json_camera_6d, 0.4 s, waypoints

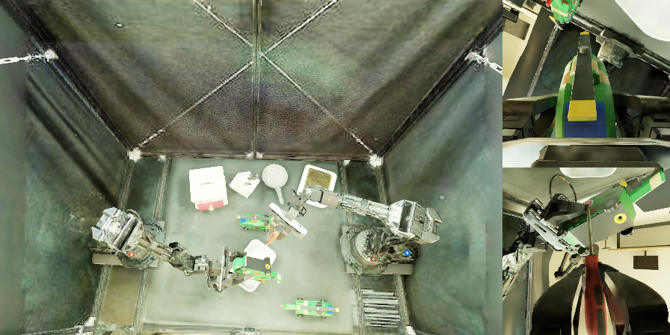R 70 245 970, -55 79 26, 76 61 -22, 13. L 0 359 1008, 99 9 7, 0 -62 79, 52. Camera 1244, 0 -43 -90
{"right": {"position": [0.070, 0.245, 0.970], "rotation": [0.336, -0.078, 0.939, 0.763, 0.606, -0.223], "gripper": 0.013}, "left": {"position": [0.000, 0.359, 1.008], "rotation": [-0.112, 0.781, 0.614, -0.002, -0.618, 0.786], "gripper": 0.052}}

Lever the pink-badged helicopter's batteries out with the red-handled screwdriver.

{"right": {"position": [0.084, 0.260, 0.949], "rotation": [0.369, 0.106, 0.923, 0.706, 0.615, -0.353], "gripper": 0.000}, "left": {"position": [0.000, 0.359, 1.008], "rotation": [-0.110, 0.782, 0.613, -0.001, -0.617, 0.787], "gripper": 0.011}}
